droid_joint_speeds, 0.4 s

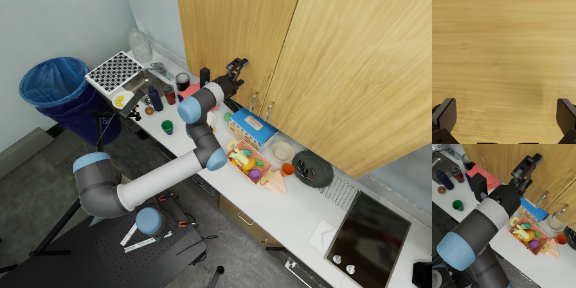R joints -203 -94 86 -165 -70 -93, 639 -35 727, 99 -5 -11, 11 1 99, 85. Camera 123 -327 1272, 35 29 -89, 64 -77 0

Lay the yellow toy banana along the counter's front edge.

[-0.11, -0.47, 0.41, 0.70, -0.19, -0.37, 0.00]
